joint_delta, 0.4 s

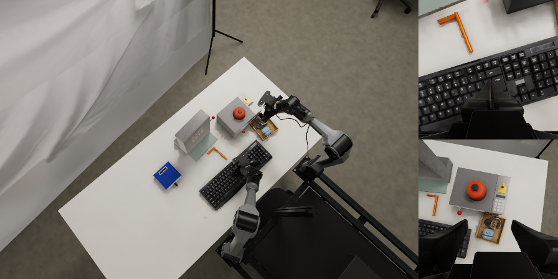R joints -11 90 -75 5 56 -13, 378 -294 217, 41 6 -91, 16 -99 1, 82. L joints -61 113 -71 22 39 -57, 256 -36 55, 32 -11 -94, -31 -95 1, 0. Camera 189 252 1434, 21 -19 -96, -68 -73 -1

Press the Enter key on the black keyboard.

R500500500500500500501 L480519454506533482500
